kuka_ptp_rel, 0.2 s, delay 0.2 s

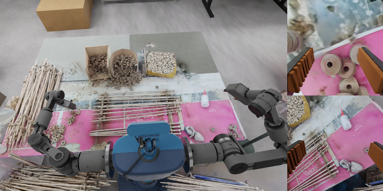R joints 65 10 -114 -72 -115 -102, 296 -486 452, 57 -1 -82, -53 -77 -35, 68. L joints 7 35 -58 -96 68 21, 508 580 54, 25 -11 -96, -37 -93 1, 47. Camera -179 25 1212, 55 -3 -84, -6 -100 -1

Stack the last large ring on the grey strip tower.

L: PTP_REL {A1 0.03, A2 -1.36, A3 -1.38, A4 -2.67, A5 0.29, A6 8.00}
L: GRIP(45.5)
